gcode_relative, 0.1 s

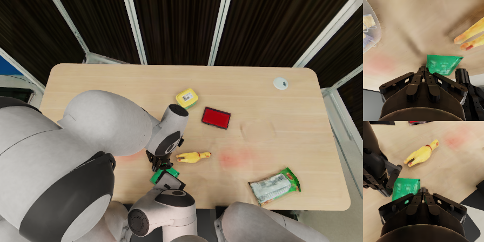R 142 3 28, 36 -26 -90, -55 -84 2, 1. L 206 89 23, -44 30 -85, -55 -84 0, 1. Camera 77 -16 898, 37 0 -93, 2 -100 1

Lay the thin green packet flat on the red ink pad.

T1 G91 G1 X0.5 Y0.6 Z-2.5 A0.9 B-0.1 C0.0 S0.2
T2 G91 G1 X1.1 Y1.6 Z0.6 A-0.1 B0.0 C0.1 S0.0
